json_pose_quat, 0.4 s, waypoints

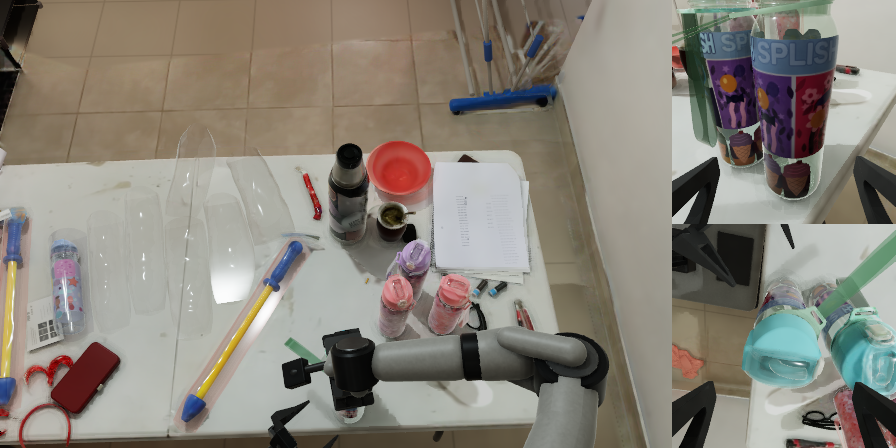R 302 22 266, 0 0 -100, 98 18 0, 85. L 258 78 93, 66 -75 -7, -75 -66 -1, 87. Camera 20 31 1354, 48 1 -88, 0 -100 -1
{"right": {"position": [0.302, 0.022, 0.266], "rotation": [0.001, -0.639, -0.769, -0.002], "gripper": 0.085}, "left": {"position": [0.258, 0.078, 0.093], "rotation": [0.278, 0.664, -0.305, 0.623], "gripper": 0.087}}

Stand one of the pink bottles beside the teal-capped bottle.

{"right": {"position": [0.401, 0.057, 0.280], "rotation": [0.056, -0.564, -0.817, -0.111], "gripper": 0.086}, "left": {"position": [0.257, 0.077, 0.093], "gripper": 0.088}}
